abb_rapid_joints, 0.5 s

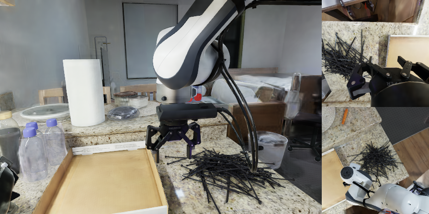R joints 7 -7 14 -143 4 136 33, 424 169 119, -1 2 -100, 23 97 1, 89. Camera 1 412 399, 87 -42 -25, -44 -90 -1
MoveAbsJ [7.3,-7.3,14.2,-143.0,3.8,136.4,32.7], vmax, fine, tool0;
g_MoveTo 88.6;

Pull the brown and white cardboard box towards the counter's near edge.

MoveAbsJ [8.5,4.0,15.7,-139.1,-2.4,143.5,41.5], vmax, fine, tool0;
